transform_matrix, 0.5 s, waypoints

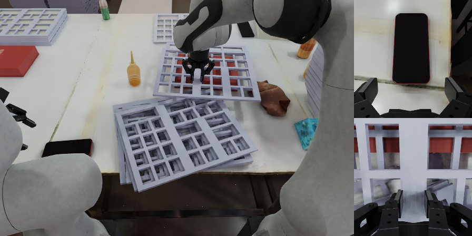R 605 -81 104, 1 -1 -100, -10 -100 1, 27. L 305 500 106, 5 -50 -87, -100 -9 0, 85. Camera -161 28 714, 66 -2 -75, -2 -100 1
right matrix: 0.995 -0.096 0.010 0.605 -0.096 -0.995 -0.012 -0.081 0.011 0.011 -1.000 0.104; gripper: 0.027
left matrix: 0.079 -0.996 0.047 0.305 -0.863 -0.092 -0.496 0.500 0.498 -0.001 -0.867 0.106; gripper: 0.085

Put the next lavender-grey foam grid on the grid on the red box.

right matrix: 0.995 -0.095 0.007 0.680 -0.095 -0.995 -0.011 -0.092 0.008 0.011 -1.000 0.104; gripper: 0.009
left matrix: 0.079 -0.996 0.047 0.305 -0.864 -0.091 -0.496 0.500 0.498 -0.001 -0.867 0.106
